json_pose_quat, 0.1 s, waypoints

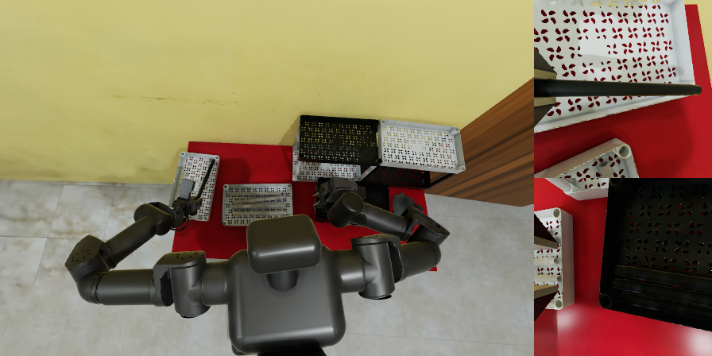R 273 -193 175, 2 26 -96, -100 10 1, 34. L 340 331 88, 45 -17 -88, -37 -93 -1, 17. Camera 25 26 1290, 31 -2 -95, -9 -100 -1
{"right": {"position": [0.273, -0.193, 0.175], "rotation": [0.097, -0.666, 0.734, 0.092], "gripper": 0.034}, "left": {"position": [0.340, 0.331, 0.088], "rotation": [0.040, 0.951, -0.186, 0.243], "gripper": 0.017}}

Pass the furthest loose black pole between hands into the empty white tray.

{"right": {"position": [0.273, -0.192, 0.175], "rotation": [0.094, -0.666, 0.735, 0.089]}, "left": {"position": [0.342, 0.337, 0.085], "rotation": [0.038, 0.954, -0.173, 0.243], "gripper": 0.001}}
